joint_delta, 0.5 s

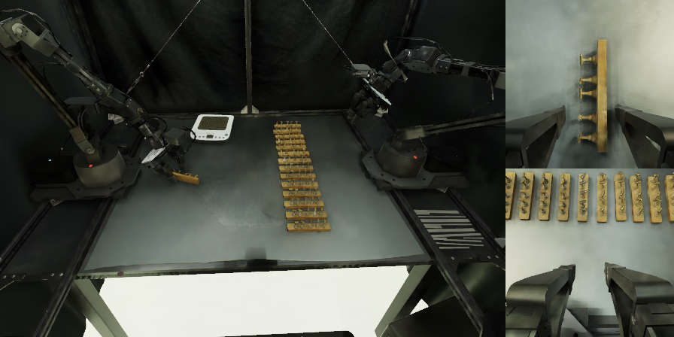R joints -73 -52 60 34 73 -80, 93 -322 161, 0 58 -81, 100 0 0, 28. L joints 19 -17 73 -61 21 98, 16 242 14, -17 -47 -87, -94 35 -1, 50. Camera -696 24 588, 79 -3 -62, -4 -100 -1

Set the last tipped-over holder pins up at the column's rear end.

R500500500500500500499 L500500500503500501450
